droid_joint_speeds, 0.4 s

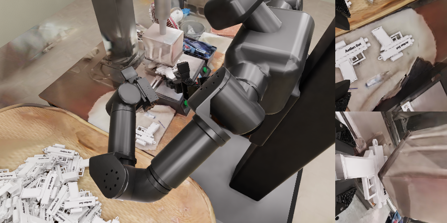R joints 20 -3 28 -112 -14 9 -66, 371 -193 139, 72 -55 -42, -60 -80 1, 40. L joints -42 52 -53 -123 117 54 68, 376 120 201, 38 -17 -91, -43 -90 -1, 82. Camera -15 549 975, 28 -51 -81, -88 -48 0

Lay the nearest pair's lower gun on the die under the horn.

[-0.30, -0.21, -0.05, 0.18, -0.33, -0.03, -0.03, 1.00, 0.00, 0.00, 0.00, 0.00, 0.00, 0.00, 0.00, 0.00]
